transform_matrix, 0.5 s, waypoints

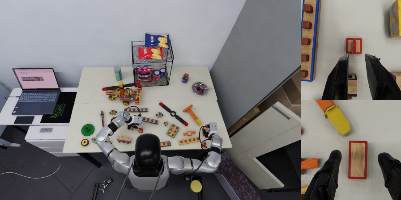R 271 -425 68, 70 0 -71, 0 -100 0, 45. L 295 79 84, -8 -50 -86, -99 16 -1, 20. Camera -157 8 1169, 53 -2 -85, -1 -100 2
right matrix: 0.710 0.003 0.704 0.271 0.000 -1.000 0.004 -0.425 0.704 -0.002 -0.710 0.068; gripper: 0.045
left matrix: -0.142 -0.987 -0.076 0.295 -0.851 0.161 -0.500 0.079 0.506 -0.007 -0.863 0.084; gripper: 0.020

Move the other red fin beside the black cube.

right gripper: 0.046
left matrix: -0.164 -0.982 -0.098 0.294 -0.851 0.191 -0.489 0.064 0.498 0.003 -0.867 0.041
